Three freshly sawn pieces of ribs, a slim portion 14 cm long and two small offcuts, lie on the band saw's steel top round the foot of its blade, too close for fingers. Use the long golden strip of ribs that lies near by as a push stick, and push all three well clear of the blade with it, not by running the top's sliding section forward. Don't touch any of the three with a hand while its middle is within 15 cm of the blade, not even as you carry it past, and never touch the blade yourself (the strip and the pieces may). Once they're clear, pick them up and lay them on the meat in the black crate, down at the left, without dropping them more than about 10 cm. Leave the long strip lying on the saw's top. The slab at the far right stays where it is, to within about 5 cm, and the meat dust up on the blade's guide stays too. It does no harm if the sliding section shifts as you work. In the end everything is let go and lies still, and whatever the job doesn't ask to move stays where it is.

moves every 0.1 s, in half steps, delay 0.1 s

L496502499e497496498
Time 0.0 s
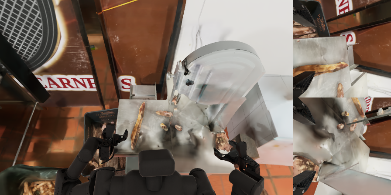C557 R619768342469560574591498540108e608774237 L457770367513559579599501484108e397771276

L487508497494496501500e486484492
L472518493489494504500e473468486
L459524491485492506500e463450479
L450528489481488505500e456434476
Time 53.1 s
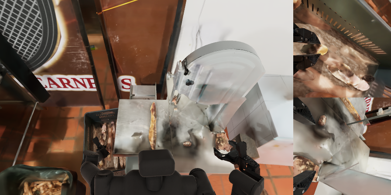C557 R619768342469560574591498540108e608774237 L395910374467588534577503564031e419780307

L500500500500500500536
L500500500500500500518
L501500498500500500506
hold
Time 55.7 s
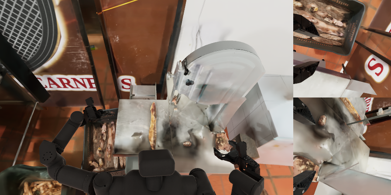C557 R619768342469560574591498540108e608774237 L427793403520588543589465531067e385731300

L512420479511514506500e490478474
L507468491503506502500e496492492
L504492498
L502496501
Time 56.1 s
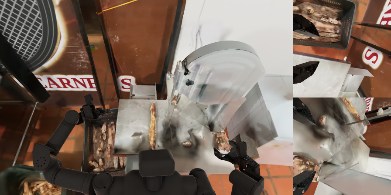C557 R619768342469560574591498540108e608774237 L428784400520587546591466524067e384727297

hold
L502498501
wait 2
L522502502503506500500e502502507
L576510506506522502500e511508529
L650522506509542507500e526518561
L723530494513562510500e544524590
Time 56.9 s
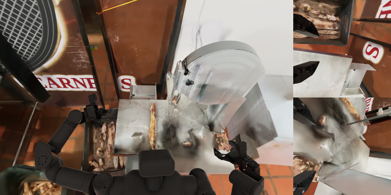C557 R619768342469560574591498540108e608774237 L442785401524585546594468509067e387729304

L773526469518578509500e562526606
L799518432525588510500e578524611
L806508391531594506500e593520608
L792500353532596502500e605516602
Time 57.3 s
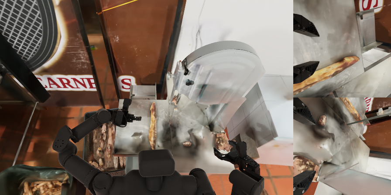C557 R619768342469560574591498540108e608774237 L501789390546579540583479448067e402733324

L759494327532594502500e612510590
L716492311531586499500e610506573
L665490321527574498500e597502555
L610492352520556498500e576500536
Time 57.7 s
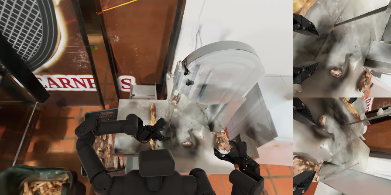C557 R619768342469560574591498540108e608774237 L546787354566572522537495407067e421735339

L560494410512534497500e545498520
L521500463504512498500e515500507
L505500494
hold
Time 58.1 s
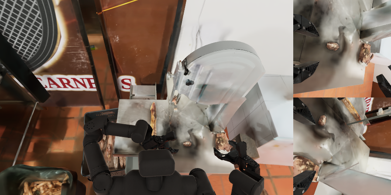C557 R619768342469560574591498540108e608774237 L554786343569570517523500403067e429735342

hold
hold
L508504503e504504501
L527514514500502497500e518518504
L552530525499504492500e533538503
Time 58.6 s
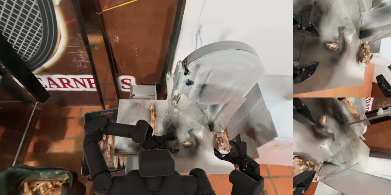C557 R619768342469560574591498540108e608774237 L556787344570569517523500403067e431737343

L569544528500504490500e546554500
L575556528499504492500e555562497
L575562521499506492500e556564493
L566562516499506494500e551560489
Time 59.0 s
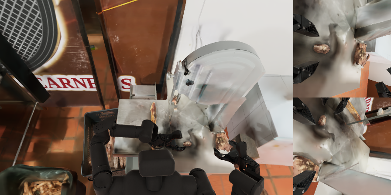C557 R619768342469560574591498540108e608774237 L571796351576564515519501402067e440747343

L551556507498504496500e543548488
L530536503e527530491
L512518501e511514496
L503504500
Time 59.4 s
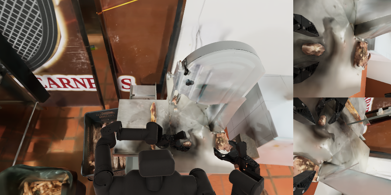C557 R619768342469560574591498540108e608774237 L578804352577562513517500401067e446754341

hold
hold
hold
L500502500500502500460
L500502500500502500460
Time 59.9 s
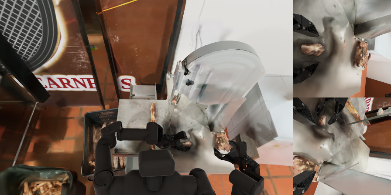C557 R619768342469560574591498540108e608774237 L579804352577562512516500401058e447754341

L499502502500500500460
L500502500500500500460
L500502500500500500471
L500502500500500500472
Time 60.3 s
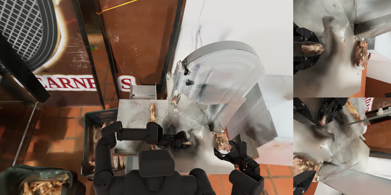C557 R619768342469560574591498540108e608774237 L579804352577562513516500401029e446754341

L500500500500500500472
L500500500500500500472
L491496495500498503490
L480490490
L475486486500496503490
L479484488500494503490
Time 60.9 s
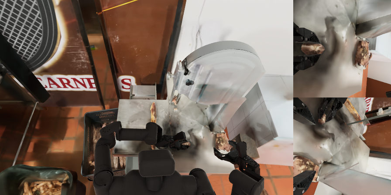C557 R619768342469560574591498540108e608774237 L575802350575564515519500402029e444754341

L481482485
L480484487499498502490
L479484488499496504490
L480482487499496504490
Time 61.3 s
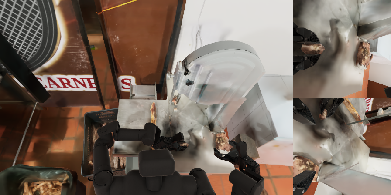C557 R619768342469560574591498540108e608774237 L570800347573566516522500402029e442753341

L480480487500496503490
L479482488
L480482487499496502490
L479482488500496503490
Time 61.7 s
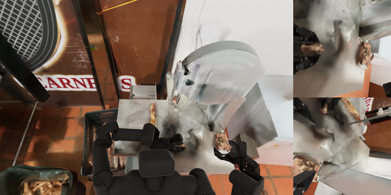C557 R619768342469560574591498540108e608774237 L566798345572568518525499403029e440752340

L479482488500496503490
L479484488
L479482488500496503490
L477482487e489482504
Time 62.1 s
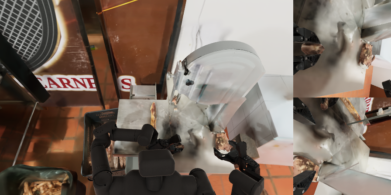C557 R619768342469560574591498540108e608774237 L561795342569569520528499404029e437751340

L480482487500496503490e486482505
L479486491
L489488491
L489488494500498500490
